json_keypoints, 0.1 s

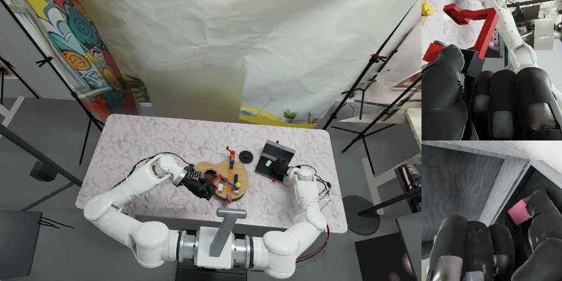R 561 -398 22, 25 -17 -95, -59 -81 -1, 25, tips 19 -137 207, 31 -155 192, 12 -122 113, 25 -126 115, 25 -115 98. L 279 32 360, 43 -53 -73, -67 -73 14, 15, tips -8 154 187, 1 166 190, -9 130 109, -4 126 98, 9 126 85. Camera -80 13 1416, 50 3 -87, 7 -100 0
{"right": {"points": [530.9, -377.1, 136.7, 574.3, -379.9, 22.6, 548.0, -416.1, 22.3], "thumb": [19.0, -137.1, 207.1], "index": [30.6, -155.0, 192.5], "middle": [12.4, -121.8, 112.7], "ring": [25.3, -125.8, 114.8], "little": [25.1, -115.0, 98.0]}, "left": {"points": [227.4, 95.7, 447.3, 267.6, 19.0, 362.4, 291.2, 44.9, 357.5], "thumb": [-8.3, 154.1, 186.6], "index": [1.0, 165.8, 190.2], "middle": [-8.6, 130.1, 108.9], "ring": [-4.0, 126.4, 97.5], "little": [8.6, 125.7, 85.1]}}

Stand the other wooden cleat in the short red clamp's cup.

{"right": {"points": [527.3, -375.1, 142.1, 563.2, -388.7, 28.0, 551.0, -404.6, 27.8]}, "left": {"points": [227.3, 95.8, 447.2, 272.7, 24.6, 361.3, 286.1, 39.3, 358.6], "thumb": [-8.5, 154.1, 186.6], "index": [0.9, 166.0, 190.3], "ring": [-3.9, 126.4, 97.6]}}
